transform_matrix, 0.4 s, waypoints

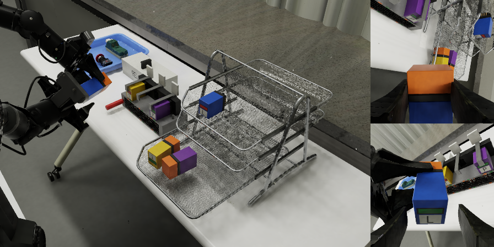R 275 -13 196, 83 49 -25, 24 -74 -63, 57. L 332 16 203, 42 -64 -64, 23 -61 76, 46. Camera 4 -789 704, 49 63 -61, 79 -61 1
right matrix: 0.496 0.244 0.833 0.275 -0.464 -0.737 0.491 -0.013 0.734 -0.630 -0.253 0.196; gripper: 0.057
left matrix: 0.875 0.233 0.424 0.332 0.471 -0.607 -0.639 0.016 0.109 0.759 -0.641 0.203; gripper: 0.046

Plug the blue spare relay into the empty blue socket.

right matrix: 0.501 0.241 0.831 0.292 -0.489 -0.714 0.502 -0.004 0.714 -0.658 -0.240 0.203; gripper: 0.056
left matrix: 0.875 0.232 0.424 0.332 0.471 -0.608 -0.639 0.016 0.110 0.759 -0.642 0.202; gripper: 0.030
